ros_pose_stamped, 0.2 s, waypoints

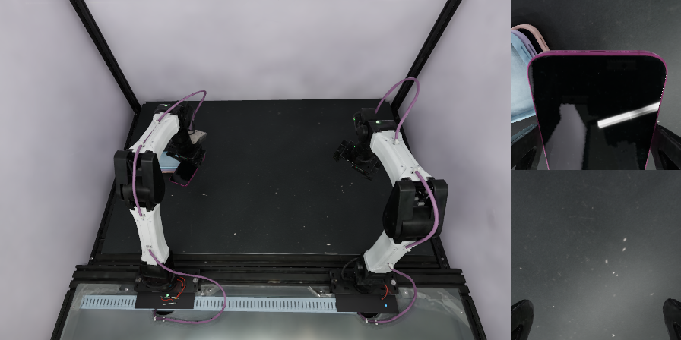R 346 -296 125, 16 1 -99, -57 -81 -10, 93. L 391 268 92, -3 1 -100, -37 -93 1, 71. Camera -156 -1 940, 52 3 -86, 1 -100 -3
right_pose: {position: {x: 0.3462, y: -0.2957, z: 0.1249}, orientation: {x: -0.949, y: 0.304, z: -0.077, w: 0.028}}
right_gripper: {position: 0.0933}
left_pose: {position: {x: 0.3911, y: 0.2679, z: 0.0924}, orientation: {x: 0.981, y: -0.191, z: -0.016, w: 0.001}}
left_gripper: {position: 0.0713}

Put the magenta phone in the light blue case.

right_gripper: {position: 0.0932}
left_pose: {position: {x: 0.4023, y: 0.2920, z: 0.1045}, orientation: {x: 0.944, y: -0.329, z: -0.008, w: -0.008}}
left_gripper: {position: 0.0302}
